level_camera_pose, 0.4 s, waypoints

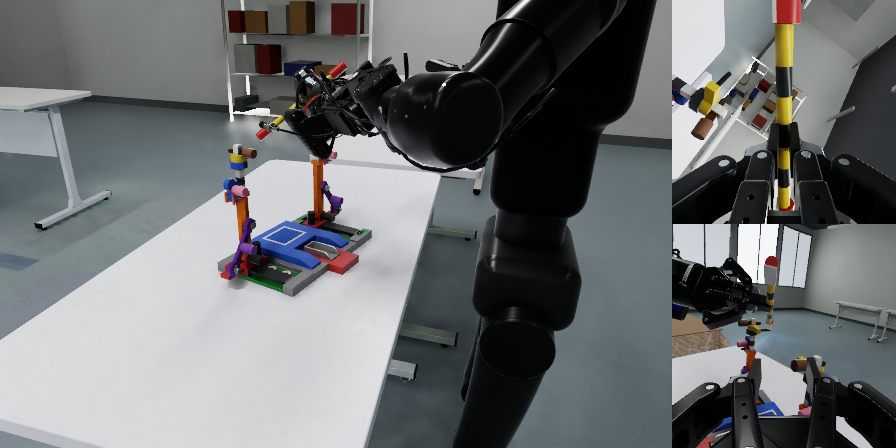R 79 188 1050, -89 -2 -45, -45 -11 89, 43. L -58 154 939, -41 13 90, -55 -82 -13, 11. Camera 470, 0 40 92, 100 0 0
R520547513411498455455489589043 L485538485459513590445418487011

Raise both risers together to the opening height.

R514563518402500478478499598045 L475541488432511573474404490000
